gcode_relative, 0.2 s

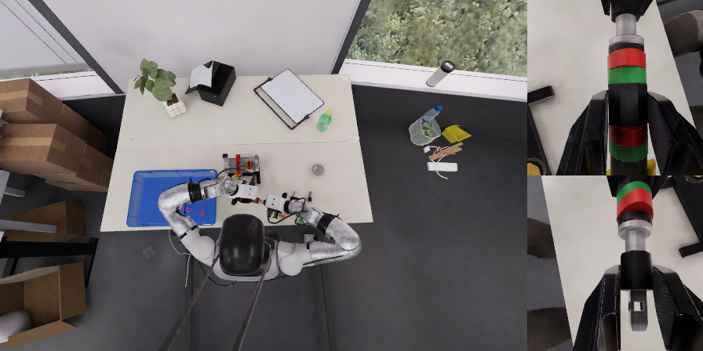R 193 -66 128, 23 68 -69, 97 -21 12, 20. L 209 7 131, -11 -49 -87, -98 20 1, 25. Camera 19 -43 1053, 30 0 -95, 3 -100 1

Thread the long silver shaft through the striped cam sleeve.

T1 G91 G1 X-0.7 Y-0.9 Z-0.8 A0.2 B-0.1 C-0.1 S33.8
T2 G91 G1 X0.9 Y-1.1 Z0.6 A-0.3 B-0.2 C0.0 S10.9
